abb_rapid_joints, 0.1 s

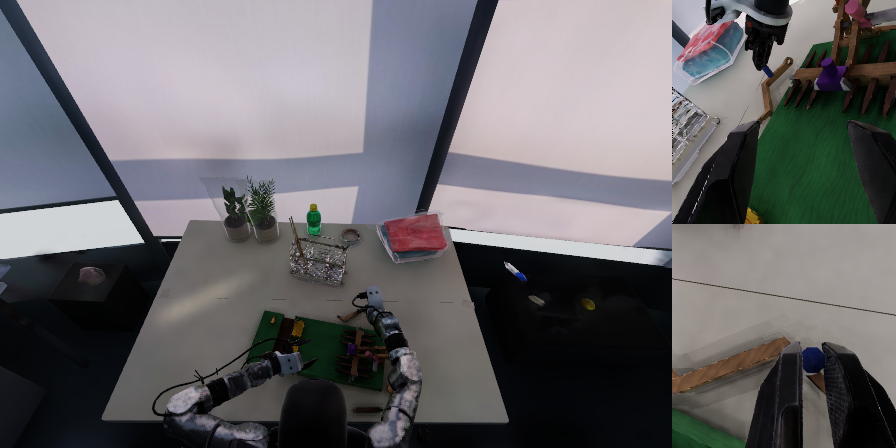R joints -68 -36 52 48 72 40 -4, 457 -154 58, 69 13 -71, 19 -98 1, 12. L joints -42 76 -67 -24 -33 -11 -3, 269 33 129, 48 -84 -25, -81 -31 -49, 50. Camera -104 -17 1073, 69 -1 -73, 2 -100 3
T_ROB_R: MoveAbsJ [-68.4,-36.2,52.0,47.9,72.5,39.8,-3.7], vmax, fine, tool0;
T_ROB_R: g_MoveTo 11.6;
T_ROB_L: MoveAbsJ [-41.5,75.9,-66.6,-23.9,-33.1,-11.0,-2.8], vmax, fine, tool0;
T_ROB_L: g_MoveTo 50.5;

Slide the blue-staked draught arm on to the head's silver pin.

T_ROB_R: MoveAbsJ [-70.8,-39.0,51.2,41.9,74.0,44.0,-2.4], vmax, fine, tool0;
T_ROB_R: g_MoveTo 0.0;
T_ROB_L: MoveAbsJ [-40.7,76.0,-66.9,-24.2,-32.9,-11.1,-2.8], vmax, fine, tool0;
T_ROB_L: g_MoveTo 51.3;
